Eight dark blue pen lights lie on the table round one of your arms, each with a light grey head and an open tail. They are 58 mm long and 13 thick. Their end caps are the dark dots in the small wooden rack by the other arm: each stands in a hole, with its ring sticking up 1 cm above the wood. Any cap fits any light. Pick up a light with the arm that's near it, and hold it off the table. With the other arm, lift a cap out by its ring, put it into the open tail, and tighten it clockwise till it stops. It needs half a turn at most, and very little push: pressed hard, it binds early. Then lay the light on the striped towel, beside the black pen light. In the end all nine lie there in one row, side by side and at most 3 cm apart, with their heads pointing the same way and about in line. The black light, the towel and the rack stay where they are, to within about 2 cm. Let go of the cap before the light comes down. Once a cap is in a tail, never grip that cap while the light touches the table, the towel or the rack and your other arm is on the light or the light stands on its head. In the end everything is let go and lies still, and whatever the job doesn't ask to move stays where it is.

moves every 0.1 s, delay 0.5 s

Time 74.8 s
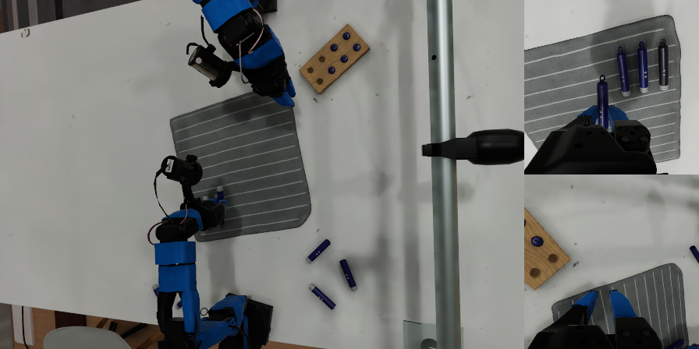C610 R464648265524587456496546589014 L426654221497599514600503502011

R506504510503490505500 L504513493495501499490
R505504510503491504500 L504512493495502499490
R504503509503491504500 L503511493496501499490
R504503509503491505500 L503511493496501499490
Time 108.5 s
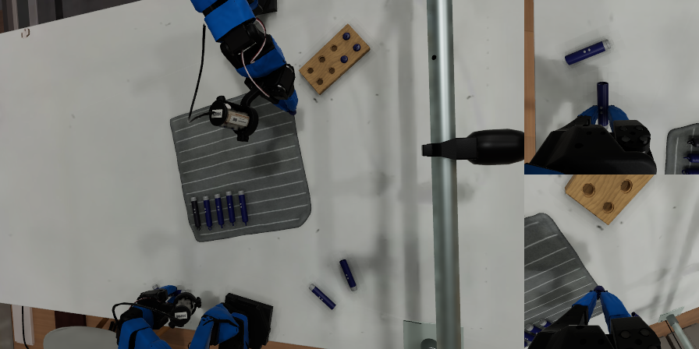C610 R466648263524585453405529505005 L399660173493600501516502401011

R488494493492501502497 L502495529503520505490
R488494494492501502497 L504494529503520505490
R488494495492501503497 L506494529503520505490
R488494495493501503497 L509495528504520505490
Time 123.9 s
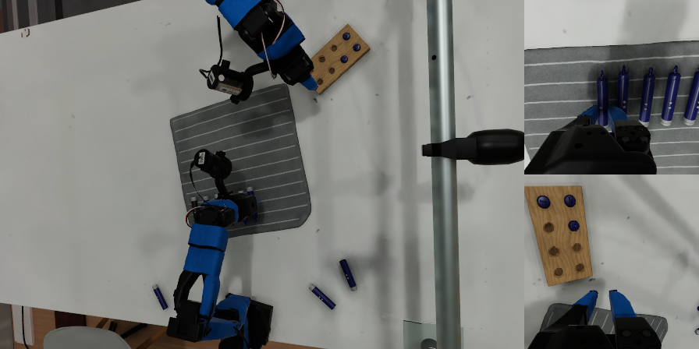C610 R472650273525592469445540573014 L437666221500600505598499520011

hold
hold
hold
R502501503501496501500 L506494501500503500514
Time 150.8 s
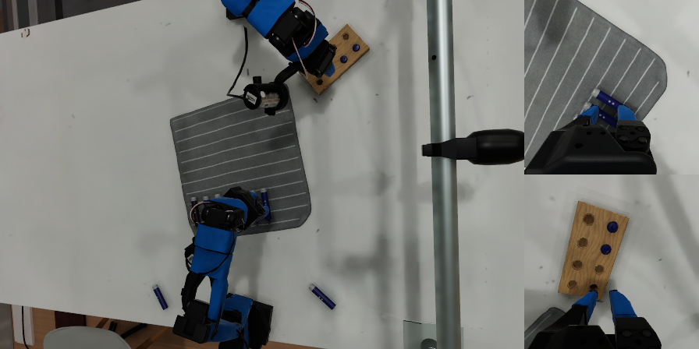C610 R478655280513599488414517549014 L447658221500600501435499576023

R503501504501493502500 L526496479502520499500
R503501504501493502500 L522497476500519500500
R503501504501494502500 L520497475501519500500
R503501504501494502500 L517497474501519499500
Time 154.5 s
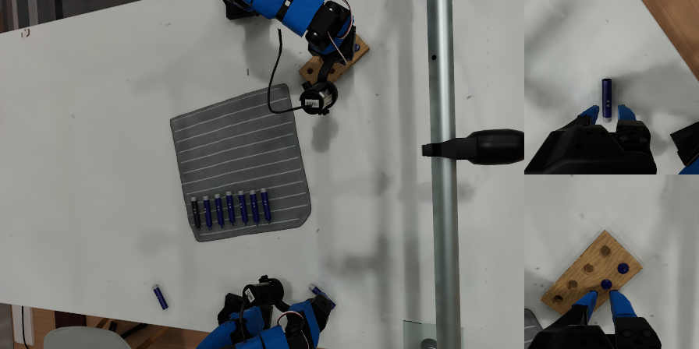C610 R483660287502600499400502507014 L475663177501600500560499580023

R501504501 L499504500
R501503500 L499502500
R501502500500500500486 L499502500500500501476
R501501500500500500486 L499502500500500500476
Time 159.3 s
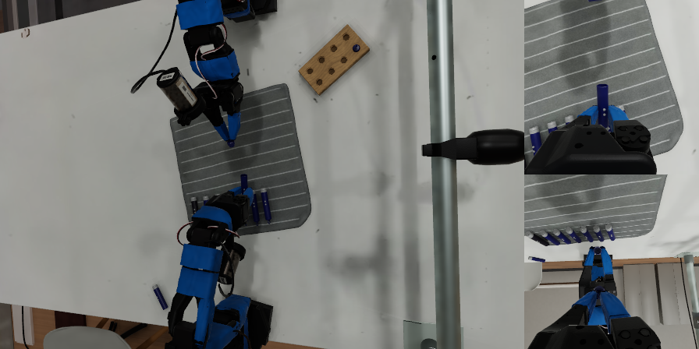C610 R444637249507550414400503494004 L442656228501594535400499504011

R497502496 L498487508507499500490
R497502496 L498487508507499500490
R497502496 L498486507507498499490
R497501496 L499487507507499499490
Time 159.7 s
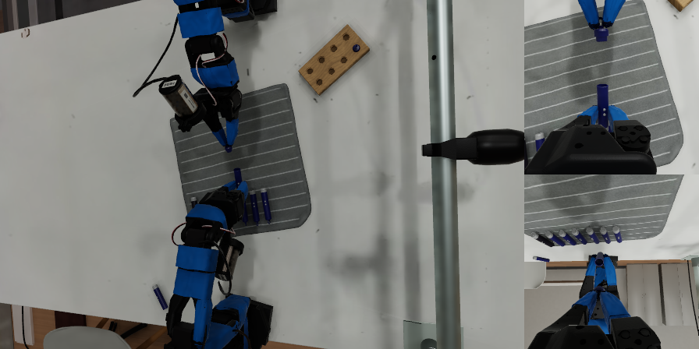C610 R442639248504550414400501496004 L440653231500591542400500500011

R497501498 L499491505505499500490
R498500499 L499493503503499500490
R498499500 L498492503503499500490
R498499500 L498493503503499500490
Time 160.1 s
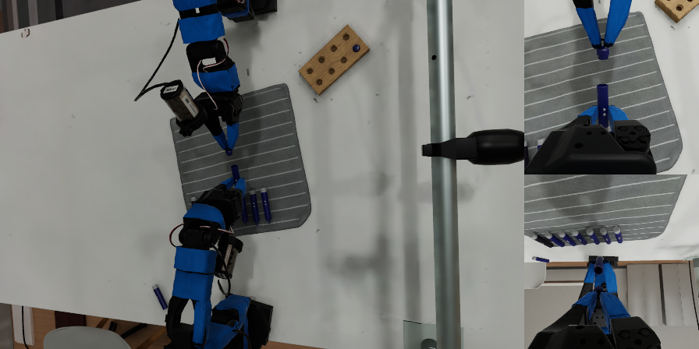C610 R442640246504550414400501496004 L440651233500589546400500500011

R498500500 L499493503503499499490
L499495502
L499497501
hold
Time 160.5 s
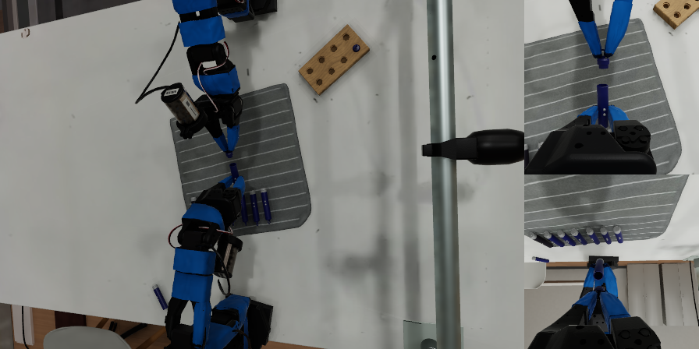C610 R442640245504550414400501496004 L440650234500587549400500500011

hold
hold
R499502498
R498505497499501500497
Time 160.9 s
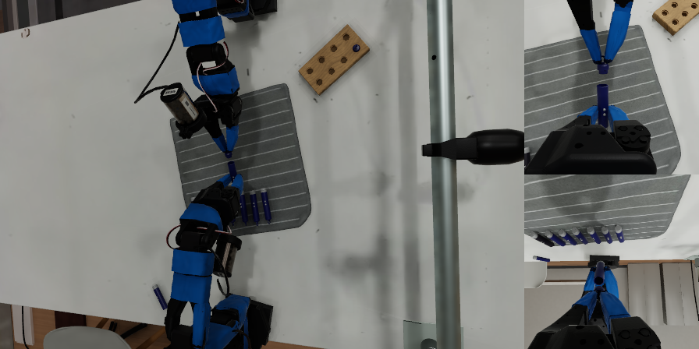C610 R441640245503550413400501496004 L440648235500586551400500499011

R499507497
R500505497
R500504497
R500503497
R500502496
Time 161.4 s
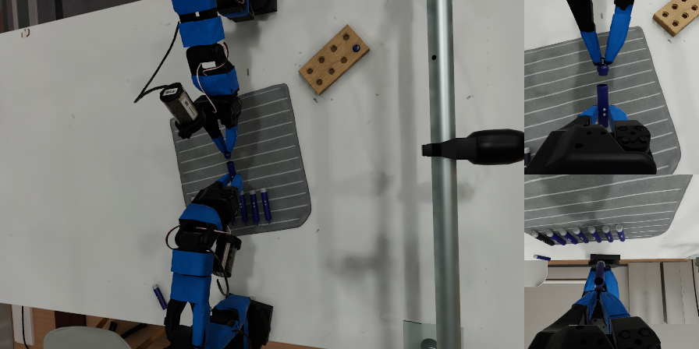C610 R441640245503549413400501497004 L440648235500586552400500499011

R500503496
R500503496
R500503496
R500502498
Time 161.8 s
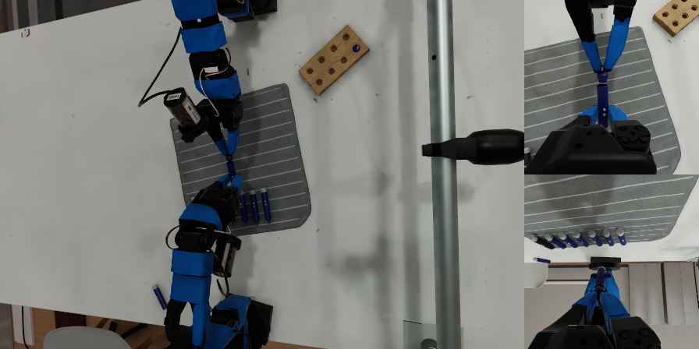C610 R441642244503549413400501497004 L440648235500586552400500499011

hold
R500500498500504493497
R500499498500508485497
R500498498500510482497
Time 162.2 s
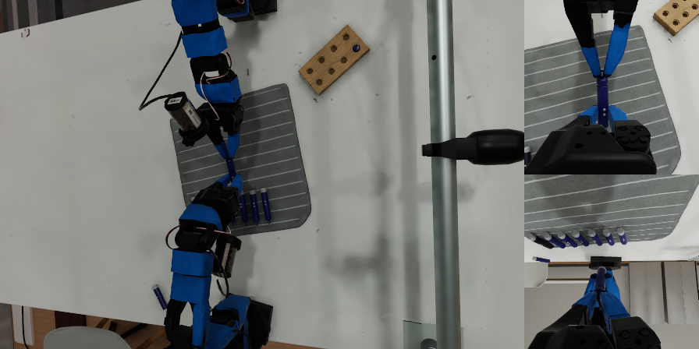C610 R441643242503549413400501497004 L440648234500586551400500499011

R500498498500510483497
R500499498501509483497
R499499498501510483497
R500498498500510483497
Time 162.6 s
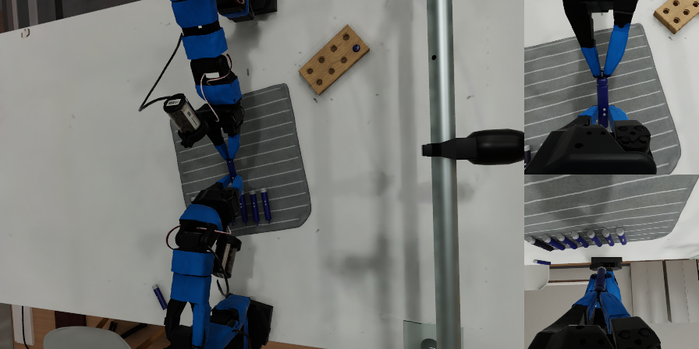C610 R441643242503549413400507501004 L440648234500586550400500499011

R499497498500510483497
R499497498500510483497
R499497498500510483497
R499497498500510483497
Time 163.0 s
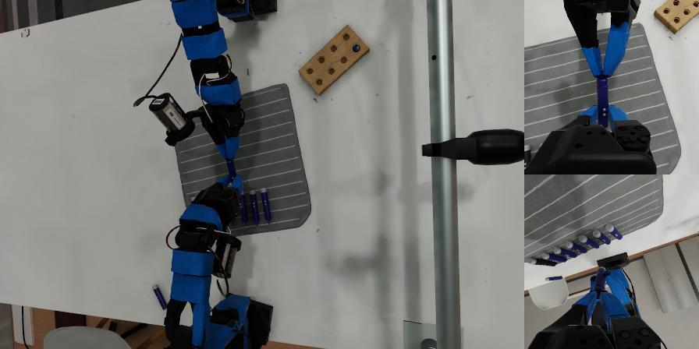C610 R441642241503548413406532515004 L440648234500586550400500499011

R499497498499510483497
R499497498499510483497
R498497498500510483497
R498498498500510483497
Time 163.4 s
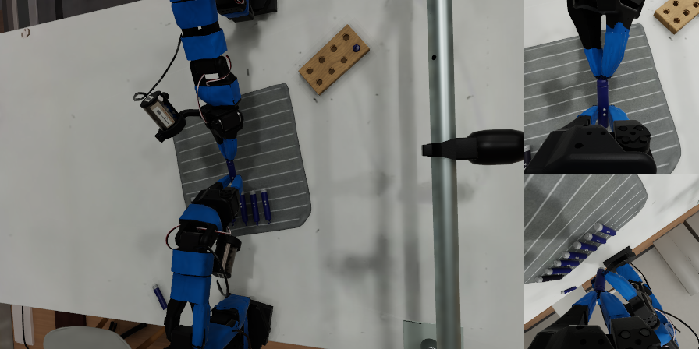C610 R440641241502548412420554527004 L440648234500586550400500499011

R498498498500510482497
R498498499500510483497
R498498499500510483497
R498498498500510483497
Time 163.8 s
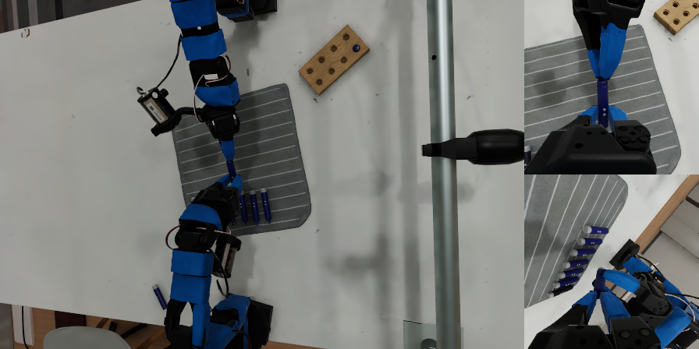C610 R440640240502548412441572538004 L440648234500586551400500499011

R497498499500510483497
R497498499499510483497
R498498499499510483497
R497499499500510482497
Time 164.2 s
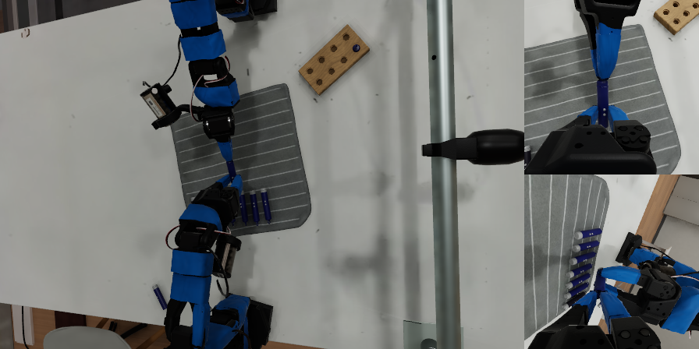C610 R439640240502548412468583545004 L440648234500586551400500499011

R497499499500510482497
R498499499499510483497
R498499499499510482497
R497499500499510482497
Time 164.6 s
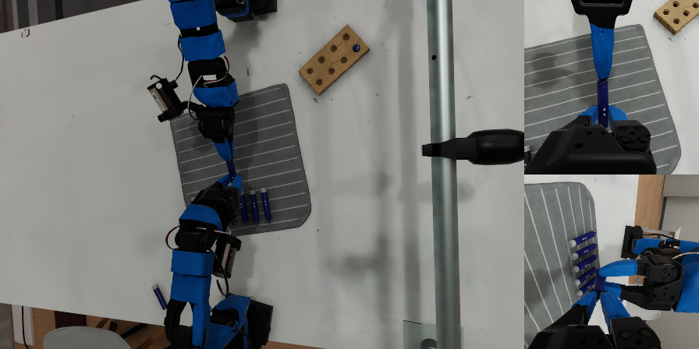C610 R438640240501548412496588548004 L440648234500586551400500499011

R500500500500500500497
R500500500500500500497
R500501500500503495497
R500501500500502497497
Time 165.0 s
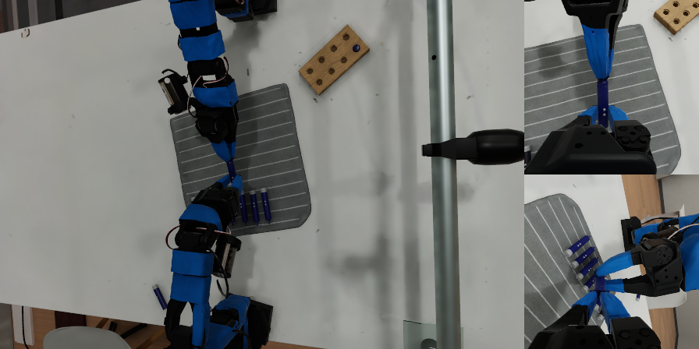C610 R437640239501548412526585547004 L440648234500586551400500499011

hold
hold
R499501501500505492497
R498501501500509485497
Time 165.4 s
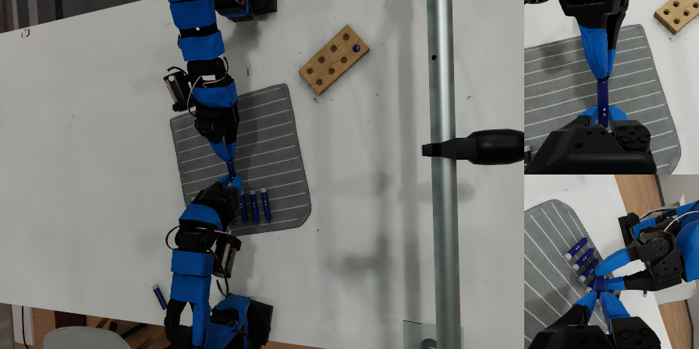C610 R436640239501548412534582545004 L440648234500586551400500499011

R498501500500509483497
R498500500500510483497
R498501501500510483497
R498502501500510484497
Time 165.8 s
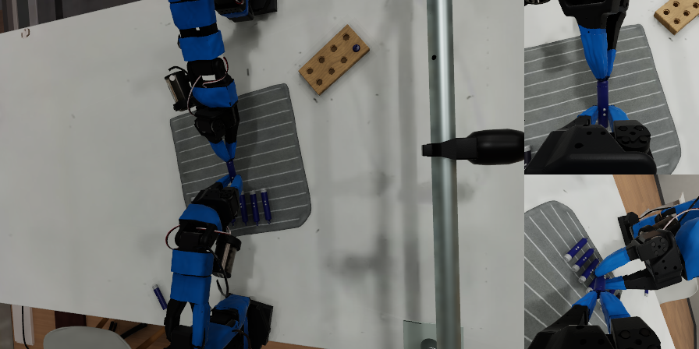C610 R436640240501548412538581545004 L440648234500586551400500499011

R498502501500510483497
R498502501500510483497
R499500502500505491514
R500499503500501498511
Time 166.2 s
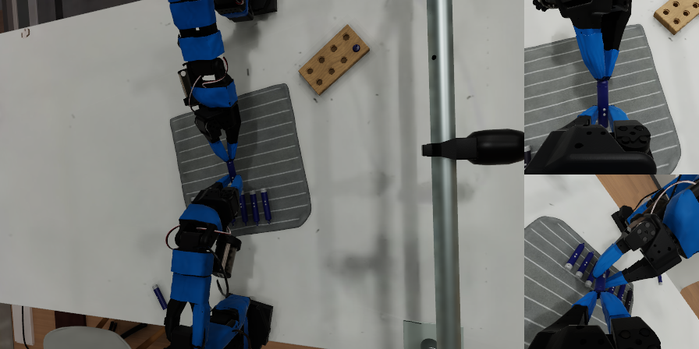C610 R435640240500548412562569538005 L440648234500586551400500499011

R503494512503498503507 L503507488493497498490
R506489520506494507500 L507515476486494495490
R511490516506491508500 L507515477483491495490
R515495509505490507500 L506512484482490495490
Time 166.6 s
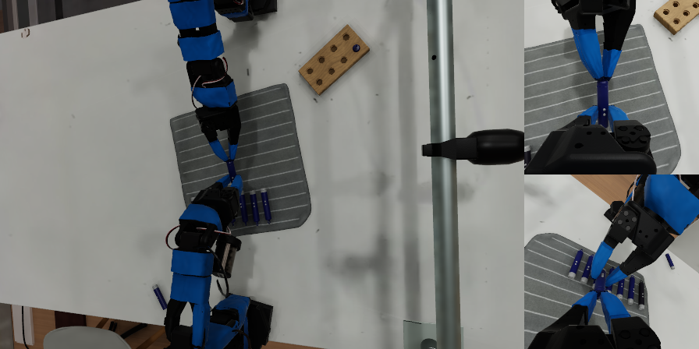C610 R435641240500549413580553529006 L440648234500586551400500499011

R519502506507488506500 L505508488484489496490
R519507505508488506500 L506508487484489497490
R520506505507487507500 L506508487484489498490
R520505506507487507500 L505508487483488498490
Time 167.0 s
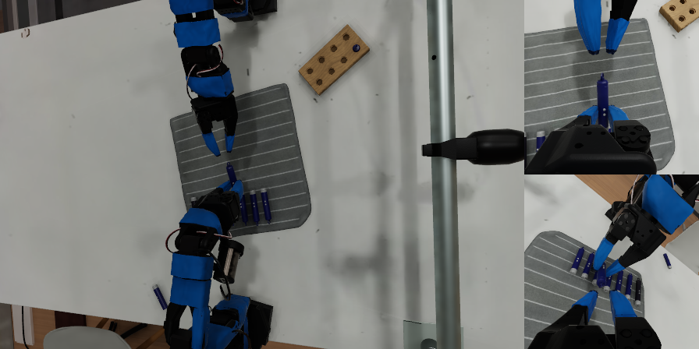C610 R435637244500551414577555533014 L440649231500590544401505490011

R519505506507487506500 L503506491489471496490
R518505506506487506500 L502503496496455494490
R518506507506487507500 L501504496496452494490
R518506508507487507500 L501503495496452494490
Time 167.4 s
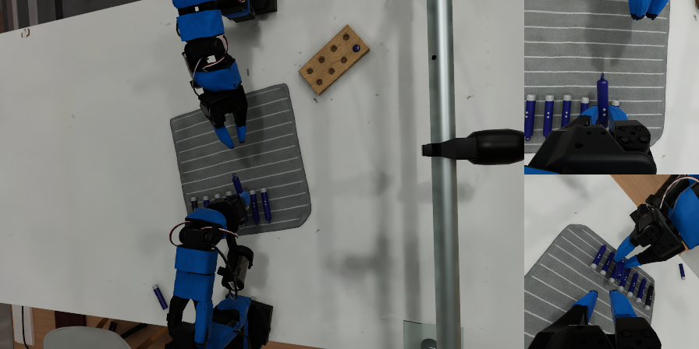C610 R442639247508559420565558549014 L442652226501597525405508471011

R518505508507487506500 L501503496497452494490
R517505508506487506500 L502503496497452494490
R516505510506487507500 L502503495497452494490
R516506511506487507500 L501503495497452494490
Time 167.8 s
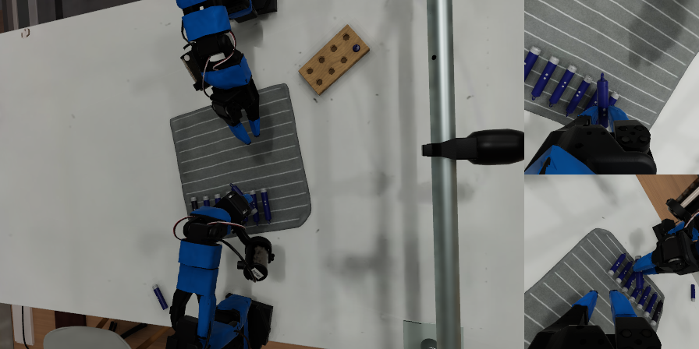C610 R449640249515565426549560563014 L443653224501599515433512426011

R515506511506487507500 L501503496497452494490
R514506511506487507500 L501503497497452494490
R514505511505487507500 L501504496496452494490
R514505512505486507500 L501503497497451494490
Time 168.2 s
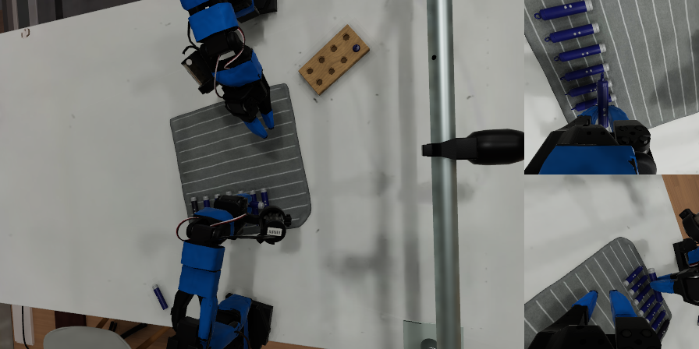C610 R455642252520572434532559574014 L443653224501599514505514401011

R514506512505486507500 L502504497497451494490
R514506512505487506500 L502503497497451494490
R513505512505487507500 L506511495494466496490
R512505512505486507500 L509519492492481499490
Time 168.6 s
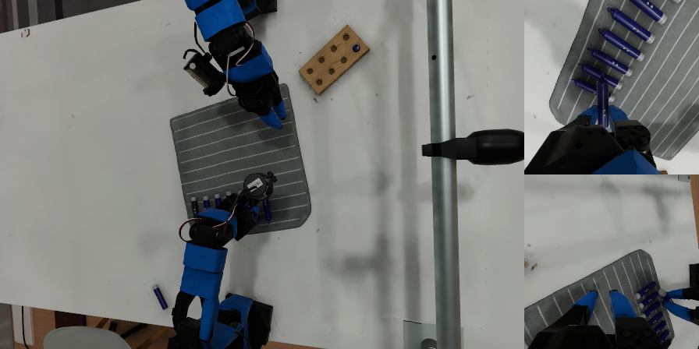C610 R461644256524578442512556582014 L443653224501599515574509433011

R511505511505487506500 L511523492490488500490
R510504510504489505500 L510522495491492501490
R508503509503491504500 L509520496492494501490
R505503506503495503500 L505511498496497501490
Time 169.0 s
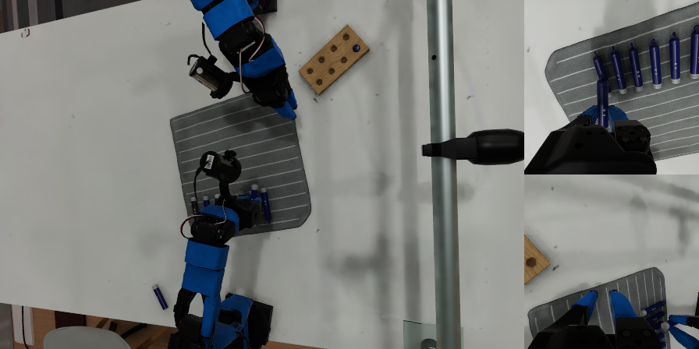C610 R466645261526583451492552585014 L444653224502599515600498500011

R506503507503493504500 L502509496497500501490
R507503509503490505500 L502511495497501501490
R507504509503491504500 L502512494496501501490
R505503506503495503500 L501509494495501501490
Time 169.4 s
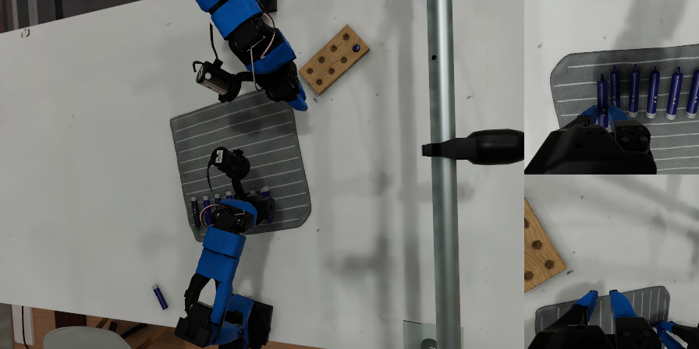C610 R470647264527587458475548584014 L448661222501600504598499519011

R504502506503495503500 L501508494496501501490
R505502507503493504500 L501508495497501501490
R506503508503492504500 L501508495
R506503508503492504500 L500509494496501501490
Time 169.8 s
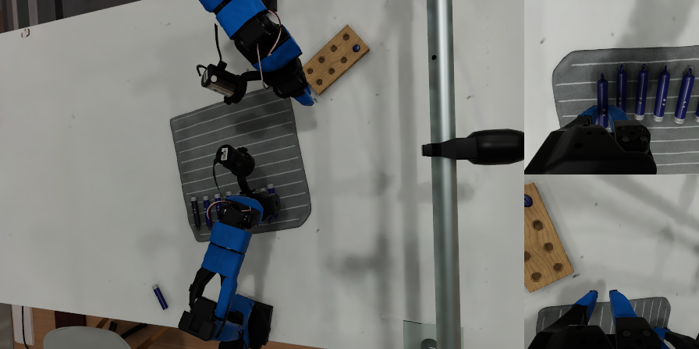C610 R472648266526589463465545582014 L449664223501600504598498520011

R504502506502495503500 L500507494496501501490
R502502504501498501500 L500505495
R500501503 L501504496
R500501502 L501504496
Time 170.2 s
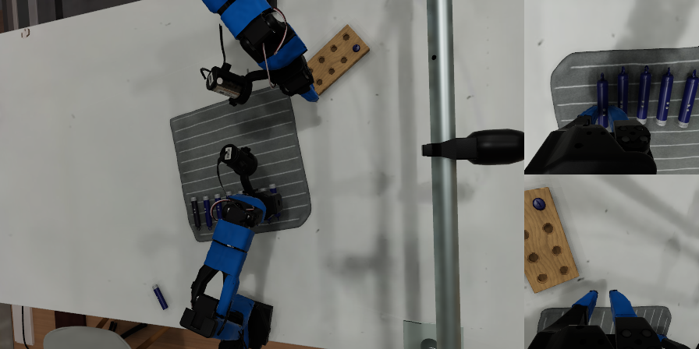C610 R474648268526591467458542580014 L449665223501600504598498520011

R501500502 L500504495
R501500502 L500502497
R500501502 L500502498
L500502498
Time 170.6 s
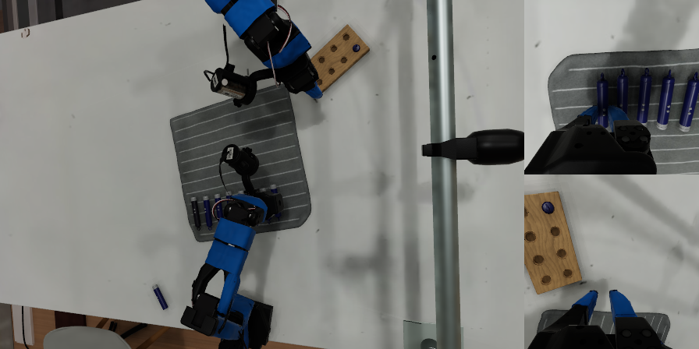C610 R475649269525592469453540579014 L449667222501600502598499520011

hold
hold
hold
R503502504502495503500 L506496500499503500514
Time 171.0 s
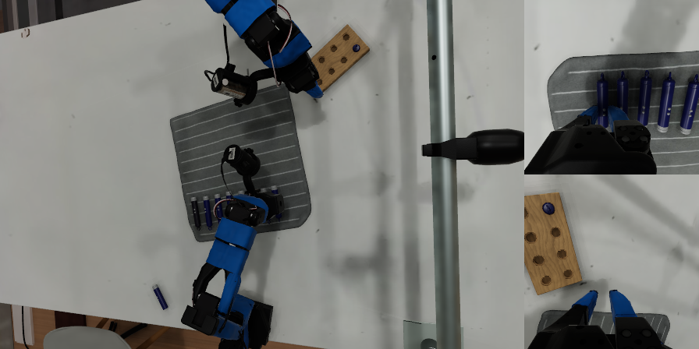C610 R475649269525592469453540579014 L449667222500600501598500520011

R507503507503491504500 L513492500499505500513
R508504508503490504500 L503480503500509500510
R507503508502490504500 L488471506502511499500
R504503505502494503500 L488477506503508499500
R503503504502495502500 L479489504501500500500
R504503505502494503500 L468497501499495500500
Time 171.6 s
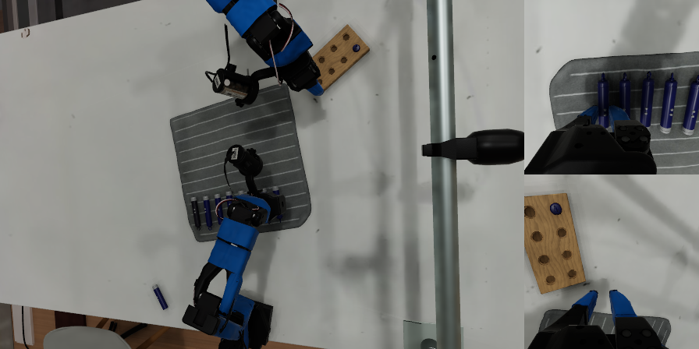C610 R476649271524593472448537577014 L451667222500600500599500517017

R505503506502493503500 L463497500499493500500
R504503506502493503500 L465498497499494500500
R504503506502493503500 L464497495500493500500
R504502506501493503500 L465497495500494500500
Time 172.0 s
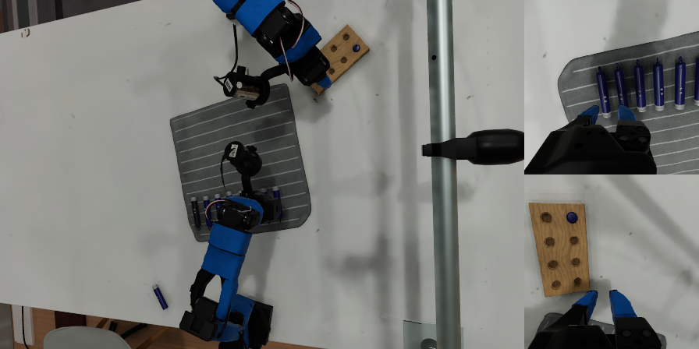C610 R478651274522595477437532571014 L449659222500600500600500504023

R504503506502493503500 L466497493501494500500
R504503506502493503500 L466497491503493500500
R504503506502493503500 L467497489503494501500
R504503506502493503500 L469497486502494501500
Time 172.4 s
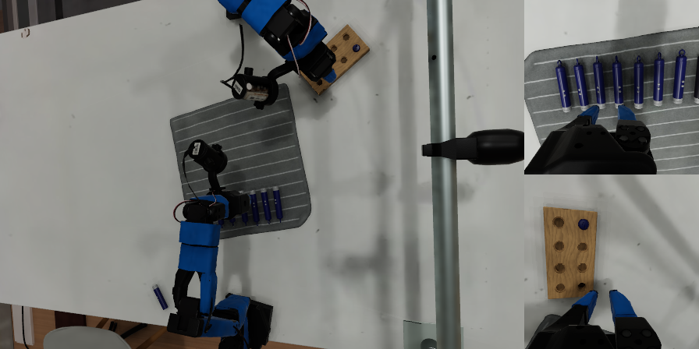C610 R479652277520596481429528565014 L434659222500600500599500513023

R504503506502493503500 L470497481501493500500
R504503507502493503500 L470498479500493500500
R504503506502493503500 L471498478500494500500
R504503506502492503500 L472498478501493501500
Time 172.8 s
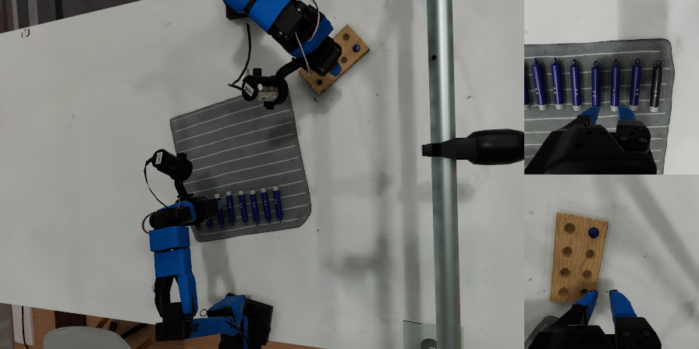C610 R481653279518597485422523558014 L420658218500600500598500521023

R504503506502493503500 L473498477501493501500
R504503506501493503500 L475499475499493500500
R503503506502493503500 L477499473499492498500
R503503506502493503500 L478499472498493498500
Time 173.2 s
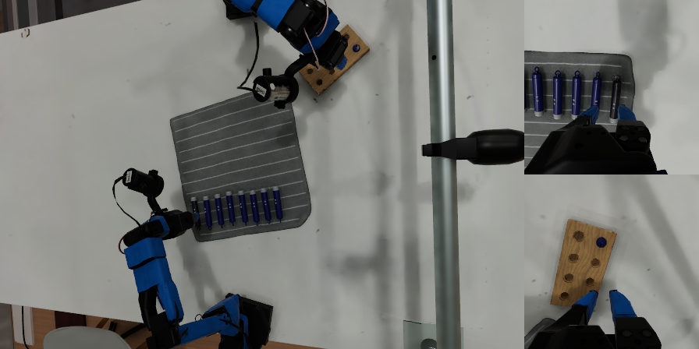C610 R482654282515598489415518550014 L408657210500600500596500530023

R504503506501493503500 L479499471499493499500
R503503507502493503500 L479499471500493500500
R502503507502493503500 L481500471500493500500
R503503506501493503500 L484499469500493501500
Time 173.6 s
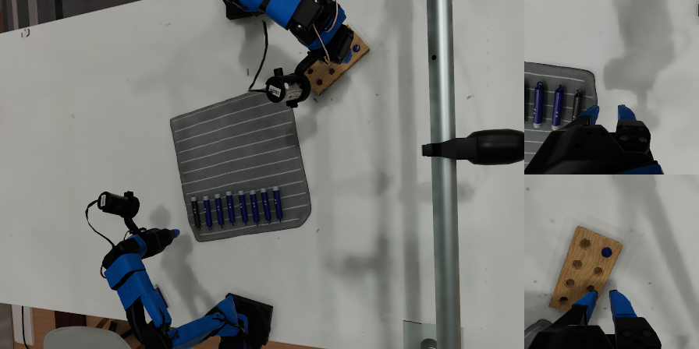C610 R484655285511599492410513540014 L397657200499600500592500539023

R503503506502493503500 L487498467501493502500
R502503506502493503500 L488497467501493502500
R503504505502493503500 L493498467500494502500
R503505505502494503500 L496499469500495502500
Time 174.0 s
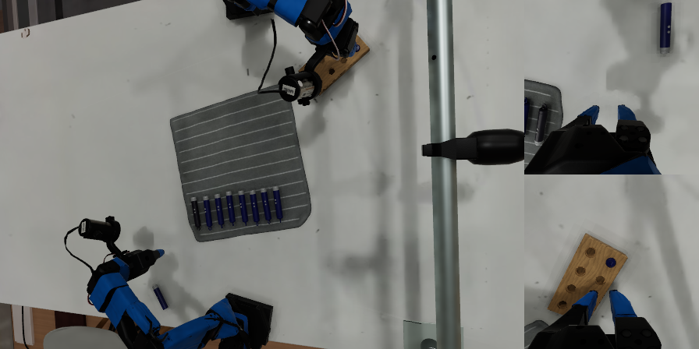C610 R485656288508600495405509531014 L388657188500600500588500548023

R503504504501495502500 L498499474500495500500
R502503503501496502500 L498499479500496500500
R501503502501497502500 L498499486
R502504500 L500504492500500500500
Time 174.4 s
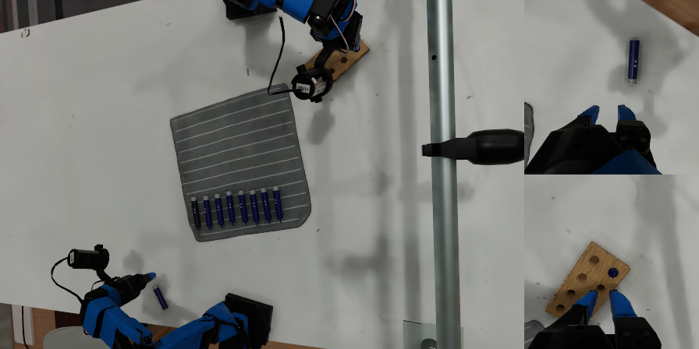C610 R486657290504600498402504521014 L384657174500600500583500556023

R503503499500500499500 L501508495500503500500
R503503499 L501508495500503499500
R503503499 L501508495500502499500
R503503499500500499500 L501507495500502499500
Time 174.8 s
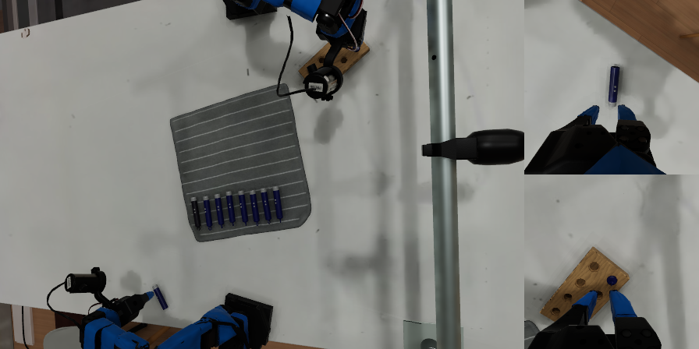C610 R487658292501600500401501514014 L383657164500600500580500560023

R504503498 L502507496500502498500
R504503498 L501507496500502499500
R504502498499500498500 L501506496
R503501499 L501503497
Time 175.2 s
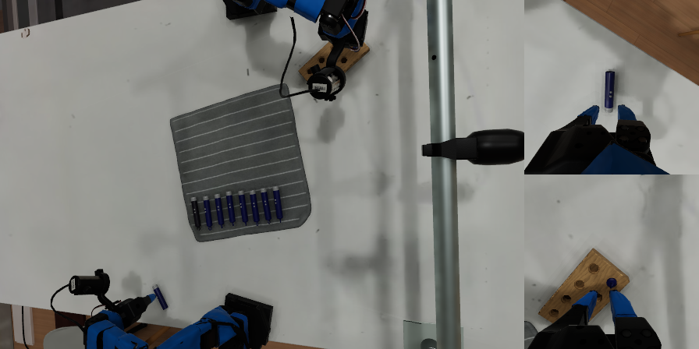C610 R487659292500600500401499513014 L383660163499600500582501557023

R502501499 L501501498
R502501499 L501501498
R502500499 L501501498
hold
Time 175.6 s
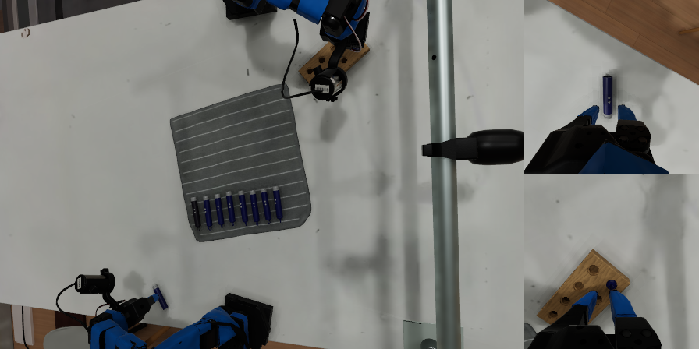C610 R487660292499600501401499513014 L383662162500600500584500554023

hold
hold
hold
hold
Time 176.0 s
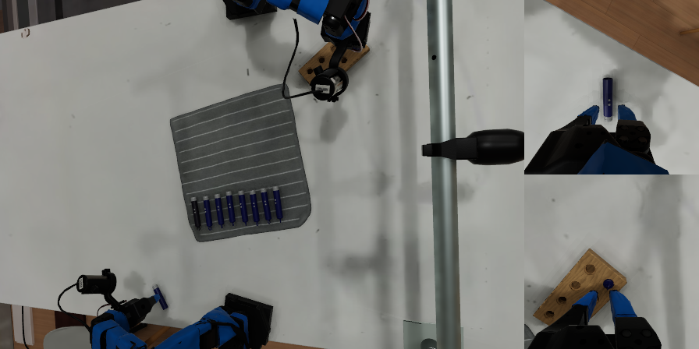C610 R488660292500600500401500513014 L383663161500600500584500554023

R502504500 L499504500
R503507500500499500500 L499509499
R502509500 L501510499
R503509500 L501509500
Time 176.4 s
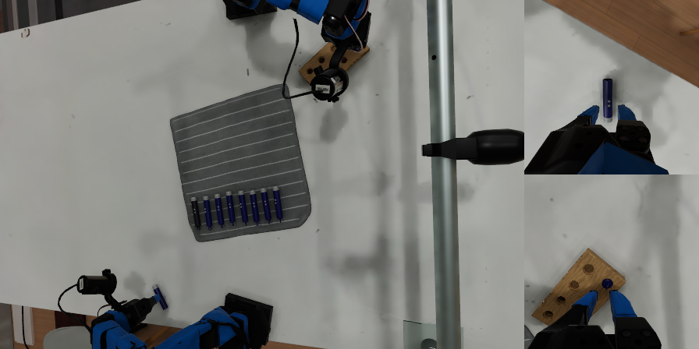C610 R488660292501600500401501513014 L383663161500600500584500554023

R503507500500499500500 L501508500
R503505500 L501507500
R502503500 L500504500
R501502500 L500502500
R501501499500499500486 L501502500500501500476
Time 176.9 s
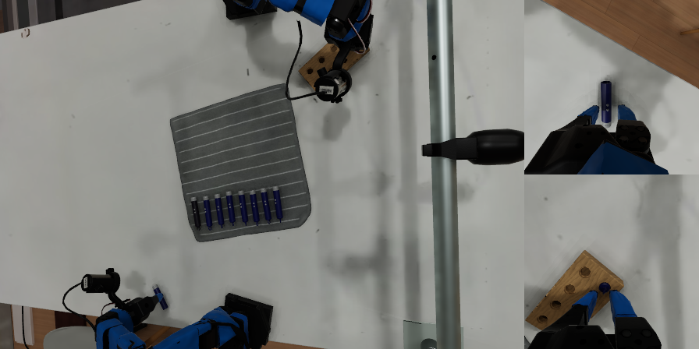C610 R489663292501600500401501512014 L383666161500600500584500554023

R500501500500499500486 L501502500500501500476
R500501500500500500495 L502501501500500499488
L501501501500500499489
L501501500500500499489
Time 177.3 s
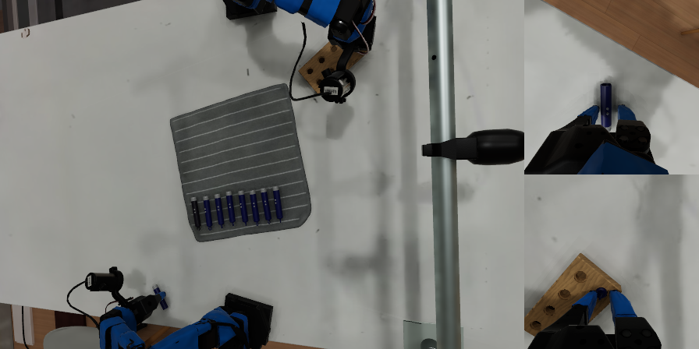C610 R490664292501600500401501511014 L383668161500600500584500554023

L501501500500500499489
R500498500 L500486501500506501490
R500496500499500499497 L499470500500512503490
R501495500 L497468500500512506490
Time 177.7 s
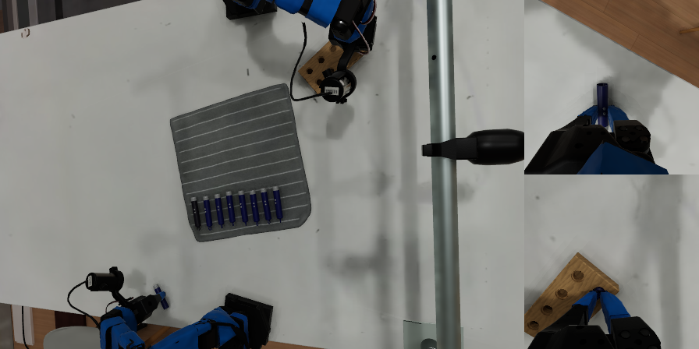C610 R490664292501600499401501511004 L383668161499600500584501553011

R500492500499500497497 L496482500500528505490
R499490501498500497497 L497493500499546502490
R499485499498498497497 L497496499499549502490
R498483497499497498497 L497496499499548502490
R495483494498496498497 L497496499499549502490
R492485493498495497497 L497496499499550502490
